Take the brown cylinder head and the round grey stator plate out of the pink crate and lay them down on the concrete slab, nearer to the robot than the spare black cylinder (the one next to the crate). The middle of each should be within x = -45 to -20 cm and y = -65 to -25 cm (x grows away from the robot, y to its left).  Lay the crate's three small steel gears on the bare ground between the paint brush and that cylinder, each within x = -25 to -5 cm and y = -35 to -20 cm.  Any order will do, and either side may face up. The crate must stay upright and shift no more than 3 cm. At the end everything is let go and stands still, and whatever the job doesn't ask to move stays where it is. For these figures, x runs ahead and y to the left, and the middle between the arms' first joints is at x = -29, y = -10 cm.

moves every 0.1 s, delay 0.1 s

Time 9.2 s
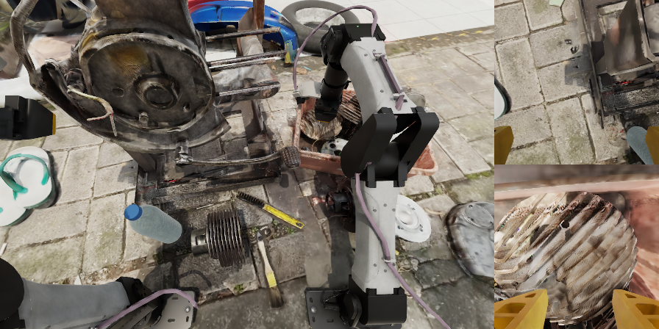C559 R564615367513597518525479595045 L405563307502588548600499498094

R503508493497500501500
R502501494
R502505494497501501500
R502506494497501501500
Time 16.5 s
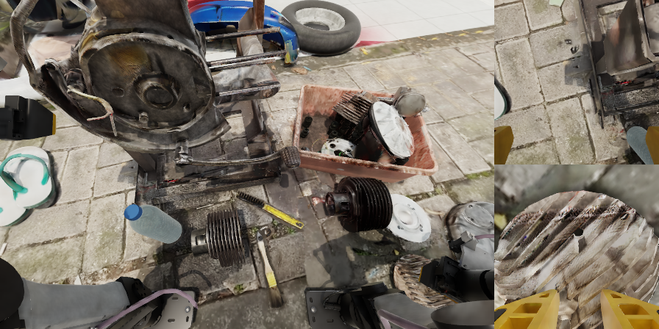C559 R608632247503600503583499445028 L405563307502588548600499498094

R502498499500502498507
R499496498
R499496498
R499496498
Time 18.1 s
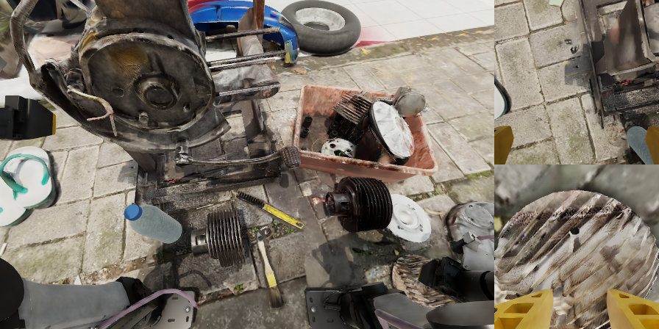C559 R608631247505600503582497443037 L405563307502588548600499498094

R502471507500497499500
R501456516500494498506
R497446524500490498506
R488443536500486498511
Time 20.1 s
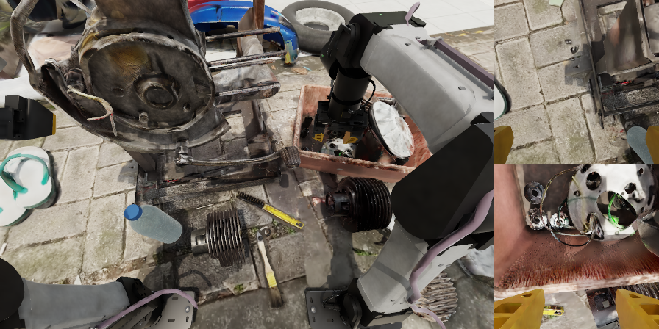C559 R557601330517598498595483472049 L405563307502588548600499498094

R511539534495502481500
R511539520492501483500
R510536513492500484500
R507529508494499487500
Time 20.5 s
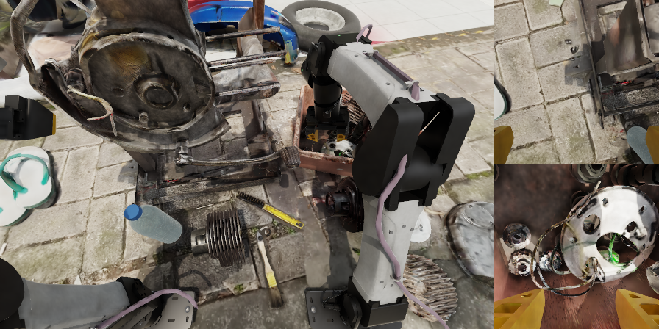C559 R561614338533594489589465471049 L405563307502588548600499498094

R506524507497498489500
R503516506499498492500
R502514505499498494500
R500514503498498495500
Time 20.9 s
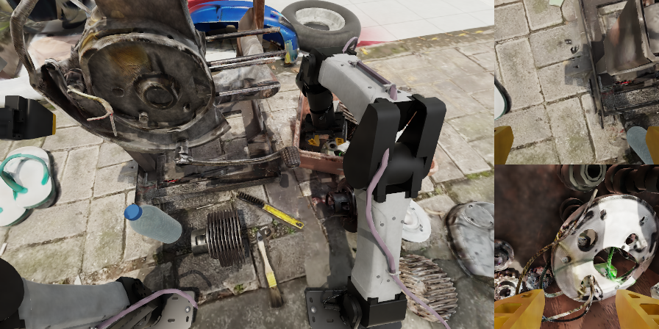C559 R564619339541590485586457472049 L405563307502588548600499498094

R498514502498498496500
R497513501498498497500
R497512501498498497500
R497512501498498497500
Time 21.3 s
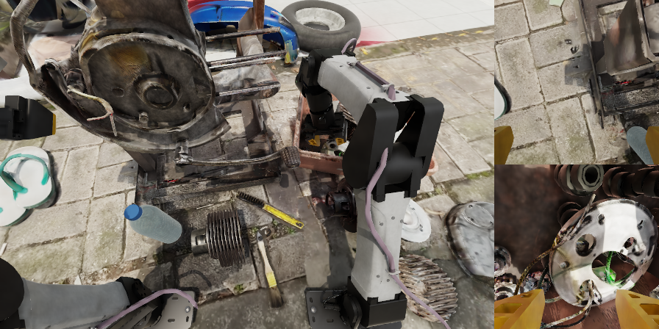C559 R564619339542590485585456472049 L405563307502588548600499498094

R497511501498498498500
R497510500498498498500
R498507499
R499503500
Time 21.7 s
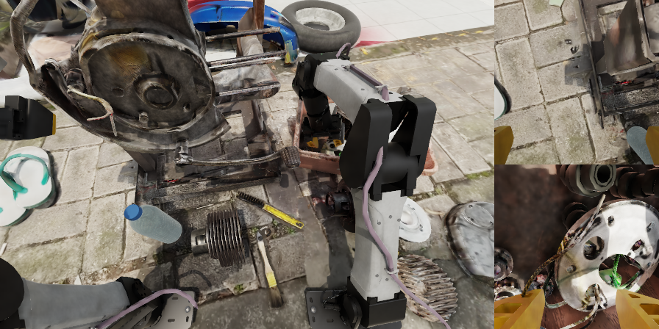C559 R563622339544589485585454474049 L405563307502588548600499498094

hold
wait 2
R501502501500500499500
R501504501
R503508501499501496500
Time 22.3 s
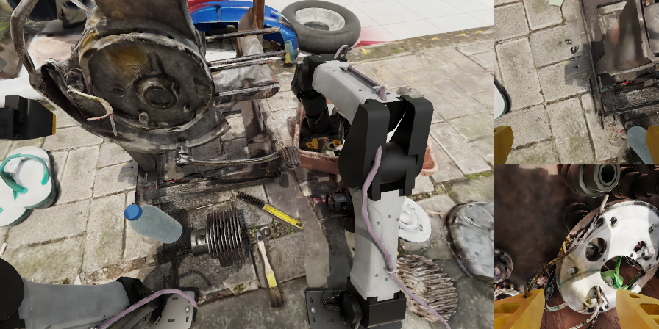C559 R563622340545588485584453474049 L405563307502588548600499498094

R504511500498501494500
R506512499497501493500
R507511499498500493500
R509507500499500493500
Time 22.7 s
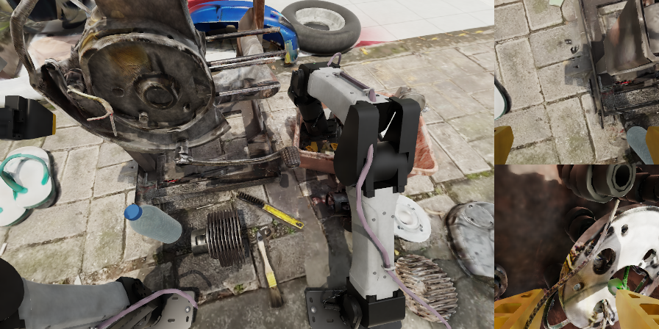C559 R565627340549585482582448476049 L405563307502588548600499498094

R510505499499500493500
R510503498499500495500
R510501497500500496500
R508496498
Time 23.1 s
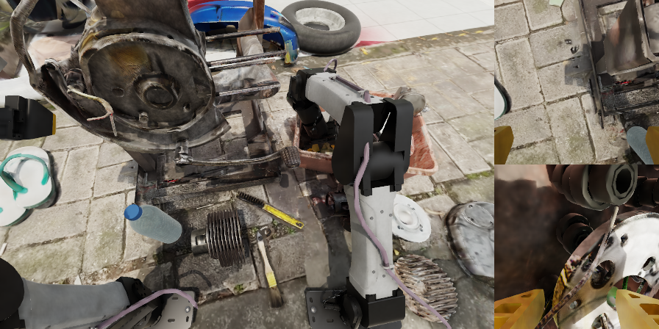C559 R567629339554582482579443477049 L405563307502588548600499498094

R508491498
R506486498501500498500
R506483498502500497500
R506479498502499497500
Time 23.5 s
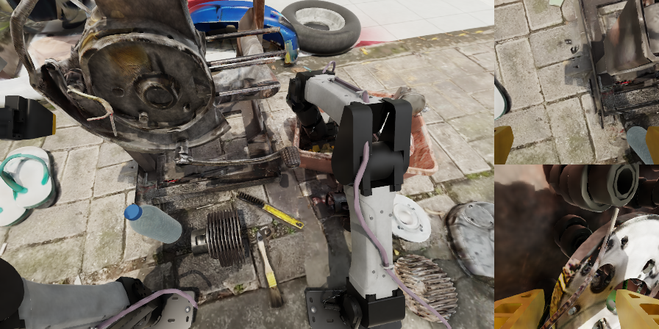C559 R568629339556581482577441478049 L405563307502588548600499498094

R506476498503499496500
R507473498504498494488
R507469499506497492488
R508466499506495488486
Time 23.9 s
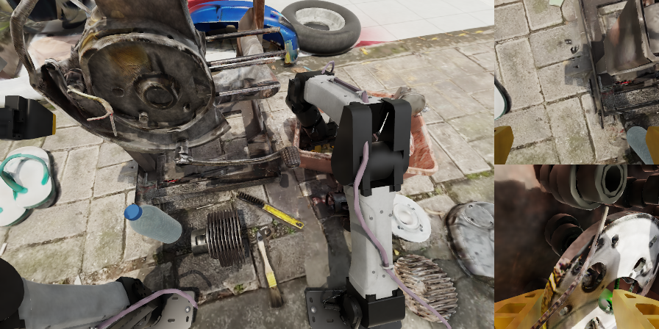C559 R568628338560578482575438480042 L405563307502588548600499498094

R512463500507495485492
R513464501506494482486
R514465502506494480489
R516465502505495481492
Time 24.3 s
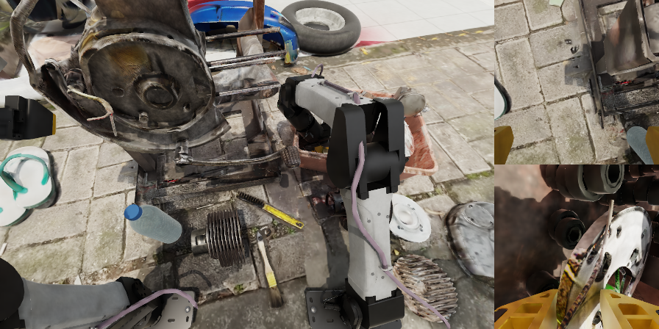C559 R566627338567573487571432482027 L405563307502588548600499498094

R518465502504494479492
R518465502503493480474
R519466502503493481475
R519466502502492482475
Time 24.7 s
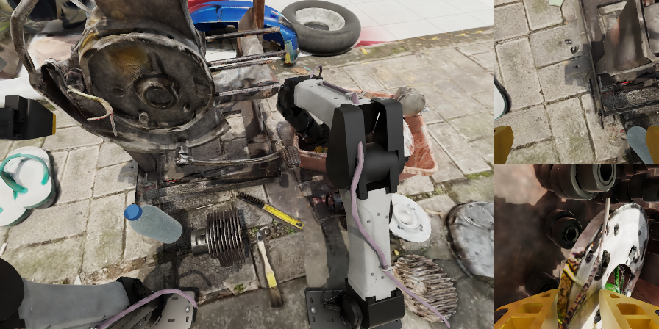C559 R566627338568572487569431479026 L405563307502588548600499498094

R519466502501492482490
R519466502500492483490
R519467503500492483490
R519467503500492483490
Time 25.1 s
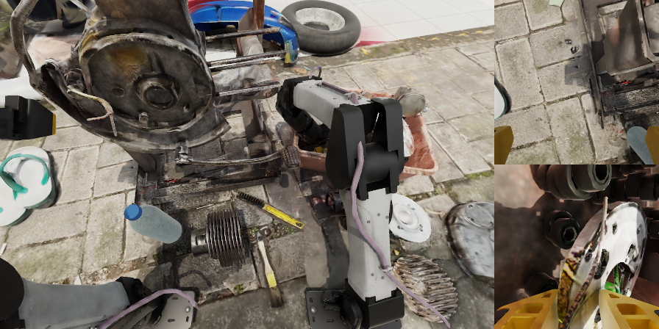C559 R566627338569571488568430477026 L405563307502588548600499498094

R518468503500492484490
R518469504500491484490
R518468504500491484490
R518469504499491484490
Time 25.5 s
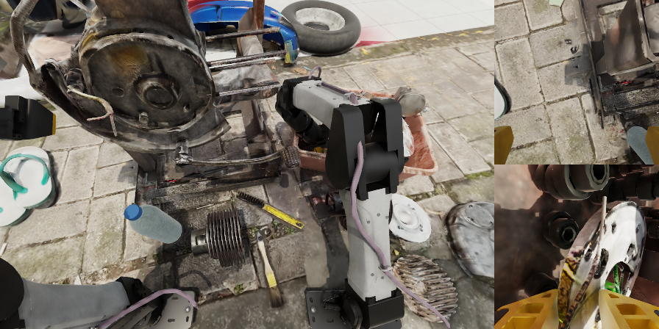C559 R566627338570571488567430476025 L405563307502588548600499498094

R518469504499491484490
R518469504499491485490
R518469504499491485490
R518469504499491485490
R518469504499491484490
R518469504499491484490
R500500500500500500490
hold
R501498500
R501498500
R501497500500500500490
R501496500500500501490
R500493500501500505490
R499490501502499508490
R498487501502499511490
R497484501503500514490
R495485502504501517480
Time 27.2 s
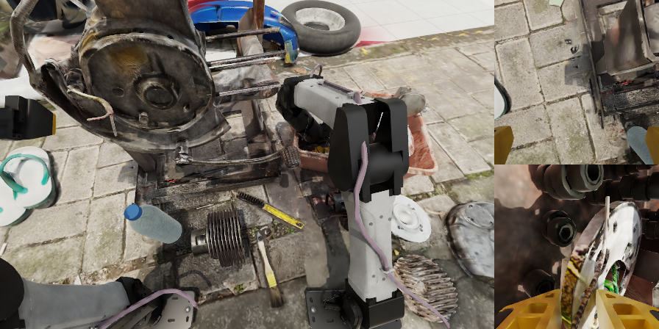C559 R566624338569572490569431478019 L405563307502588548600499498094

R492493505505503520485
R487497508506504523487
R483496510507504524488
R478492512508505525488
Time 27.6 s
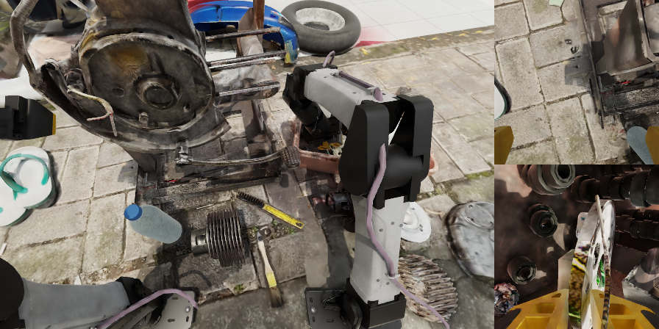C559 R568619337564576491574436480014 L405563307502588548600499498094

R474489513509505526490
R471486515510505526490
R466483516511504526490
R465483517512504525490
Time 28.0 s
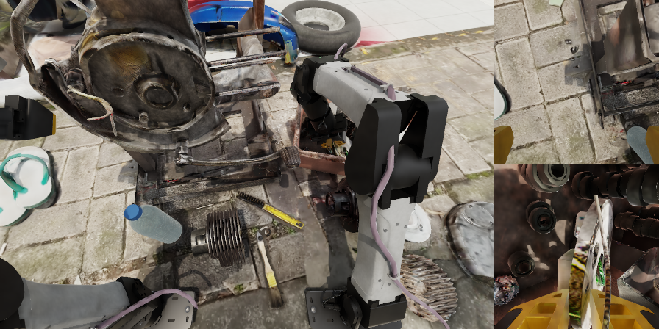C559 R568616336557581488579442479012 L405563307502588548600499498094

R463486518513504525490
R464489518513503523490
R464491518513503522490
R464491517512503522490
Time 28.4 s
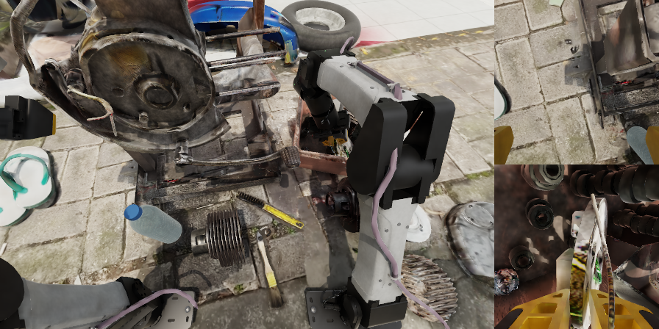C559 R568615336555583488580444479012 L405563307502588548600499498094

R464492517512503522490
R464492518512503522490
R465492518512503521490
R466494515511503520490
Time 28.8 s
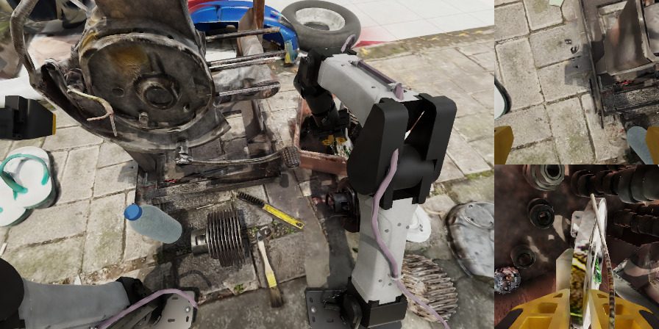C559 R568613337553584489581446478012 L405563307502588548600499498094

R467496514510503520490
R468499512509503519490
R471502510506502517490
R473506506503502516490
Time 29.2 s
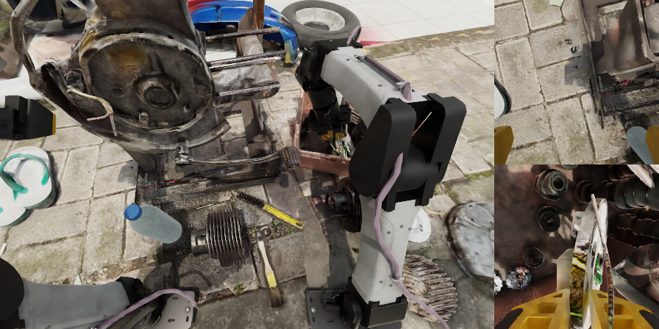C559 R566610339550586493583450474012 L405563307502588548600499498094

R474509504502501515490
R475510503502501514490
R475510503501501514490
R475510503501501514490
R475510503501501514490
R475510503501501514490
R475511503501501514490
R475511503501501514490
R475510503501501514490
R500500500500500500490
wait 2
R498501500
R497500501
R497499501501500501490
R495496501503500502490
R494493501504500502490
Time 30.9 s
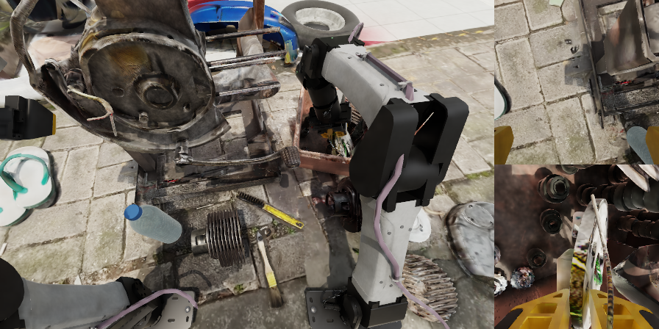C559 R566609339550587495583451474012 L405563307502588548600499498094

R491488501506500502490
R491486497504500502493
R499480494503502501493
R504475495504503501493
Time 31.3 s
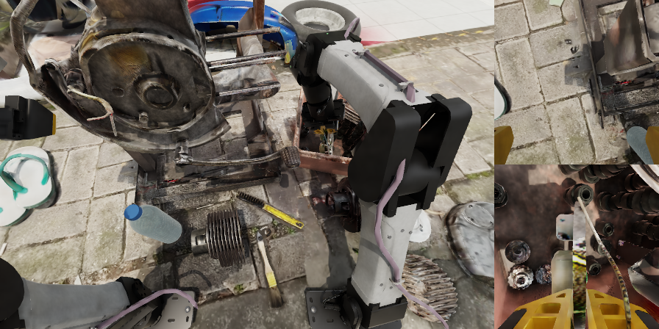C559 R559607342544590503587459472008 L405563307502588548600499498094

R508467496507503502493
R508461495509503503493
R507451492513502506493
R507444490515502507493
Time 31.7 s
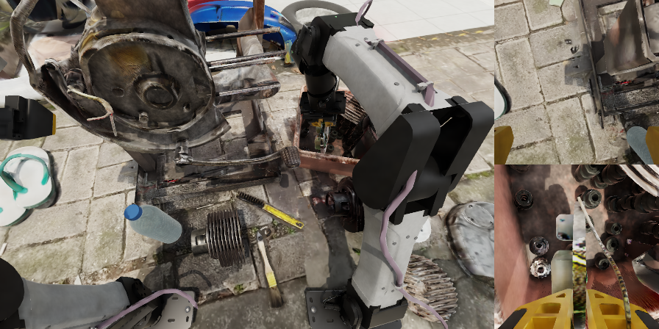C559 R555597342535593512590470469008 L405563307502588548600499498094

R508443478514500507493
R510447471513500505493
R512461453509499501493
R514477439503497498493
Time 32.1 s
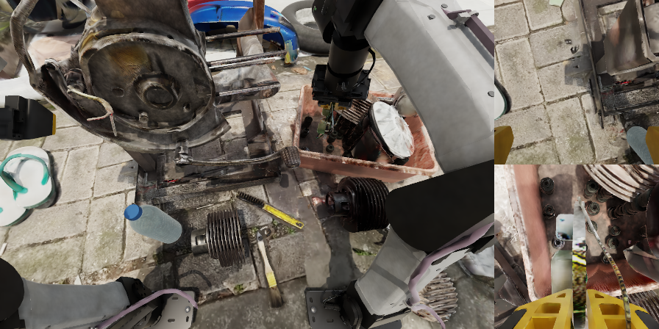C559 R553578336525592531593486466008 L405563307502588548600499498094

R516492427498496494493
R517499424496496492493
R528505426493497489493
R539508429491499486493
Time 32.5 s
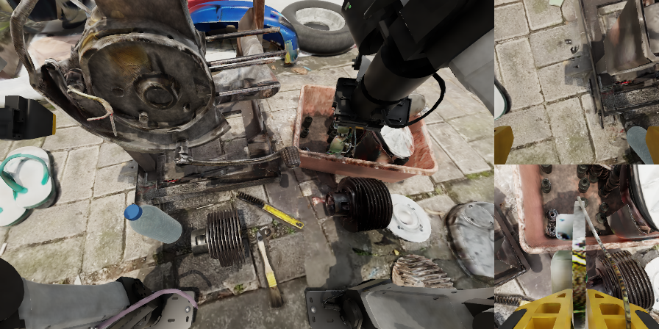C559 R554570312521590537595489472008 L405563307502588548600499498094

R557514436486500482493
R569519441482501479493
R579522445478502477493
R583523444474500475493
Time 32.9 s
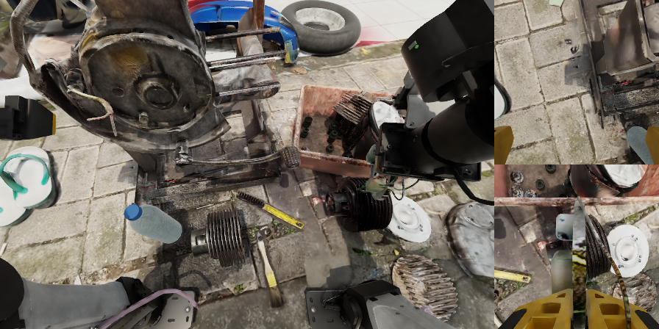C559 R570571288530590530594477474008 L405563307502588548600499498094

R583523442472498475493
R581523440469497476493
R575525437469497478493
R570529433468497481493
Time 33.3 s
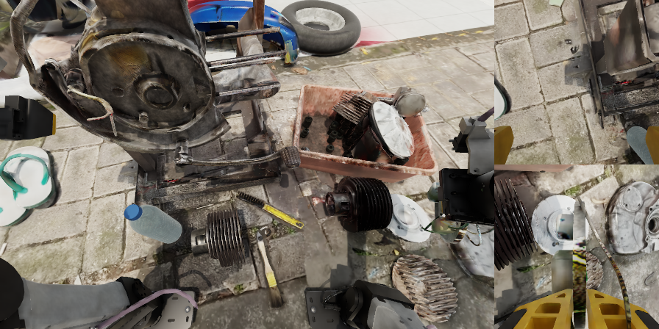C559 R591575273547586518587458473008 L405563307502588548600499498094

R560537428469499486493
R550543424470500490493
R541550423472501495493
R534554426475501500493
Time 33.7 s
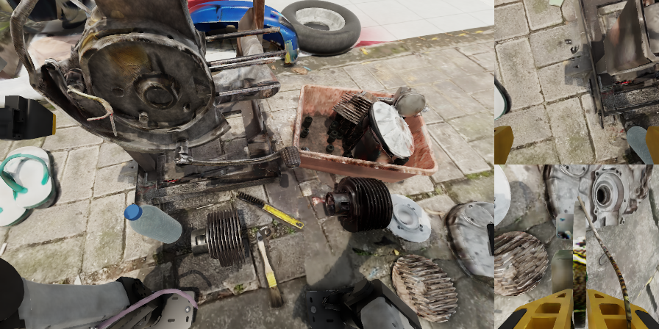C559 R611582253566575502573437473008 L405563307502588548600499498094

R528557431479501503493
R524559436483500505493
R515560442487500505493
R508560448490500505493
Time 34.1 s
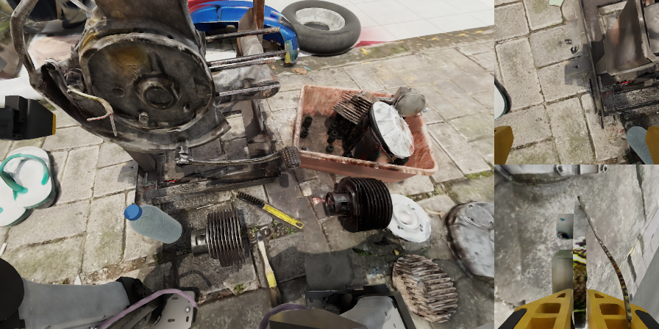C559 R625596228572567481562426476008 L405563307502588548600499498094

R499561456493500505493
R494560462496501505493
R491557472498500505493
R491553479500500505493
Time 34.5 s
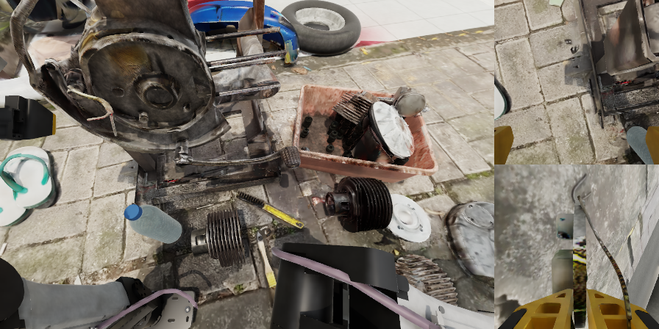C559 R626609215573562473559422479008 L405563307502588548600499498094

R491546489501499505493
R491541495501499504493
R491533498502499504493
R491528497502500505493
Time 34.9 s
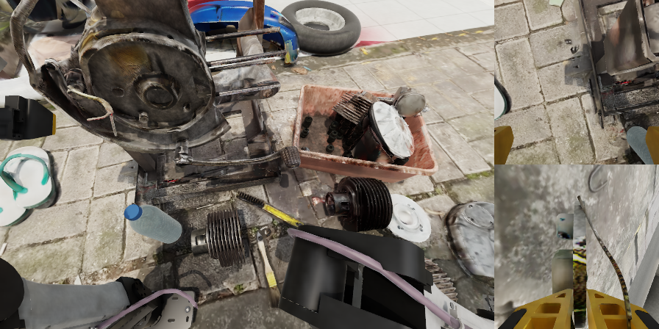C559 R625618212575561473558421481008 L405563307502588548600499498094

R492523496502501505493
R493520496502501504493
R491520497503502506514
R489521497504502508500
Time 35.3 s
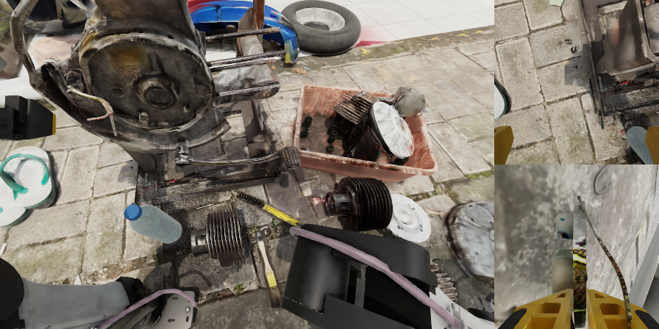C559 R625619212575560473557420482009 L405563307502588548600499498094

R486526498505502511515
R483530499506502515505
R483534499507502518514
R484534499507502519512
